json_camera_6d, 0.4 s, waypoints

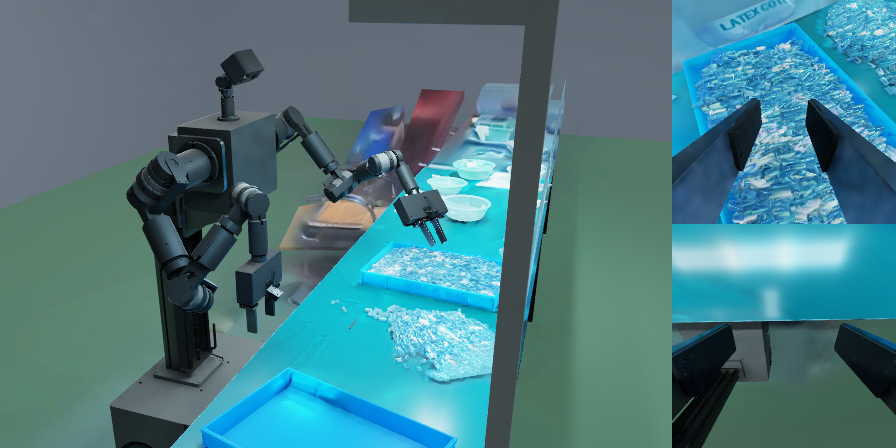R -185 235 1587, -1 94 34, -35 31 -88, 86. L 313 50 1980, 39 87 -31, -83 19 -52, 37. Camera 846, 0 -94 -34
{"right": {"position": [-0.185, 0.235, 1.587], "rotation": [0.935, 0.124, -0.331, -0.354, 0.313, -0.881], "gripper": 0.086}, "left": {"position": [0.313, 0.050, 1.980], "rotation": [0.392, -0.457, -0.798, -0.834, 0.190, -0.519], "gripper": 0.037}}

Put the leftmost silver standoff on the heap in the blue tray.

{"right": {"position": [-0.185, 0.235, 1.587], "rotation": [0.936, 0.124, -0.330, -0.353, 0.314, -0.881], "gripper": 0.086}, "left": {"position": [0.314, 0.047, 1.979], "rotation": [0.391, -0.459, -0.797, -0.831, 0.195, -0.520], "gripper": 0.036}}
